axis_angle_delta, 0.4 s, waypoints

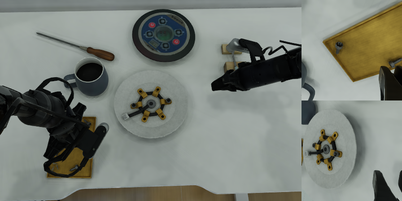R 389 -184 88, 16 64 -76, 27 -76 -59, 26. L 264 210 77, 10 11 -99, -86 52 -3, 12. Camera 8 34 863, 41 -4 -91, -5 -100 2

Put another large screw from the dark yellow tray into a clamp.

right position: 0.0 0.0 0.0; gripper: 2.6
left position: 0.8 -2.5 0.9; rotation: -0.56 -0.20 0.81 19.0; gripper: 0.4
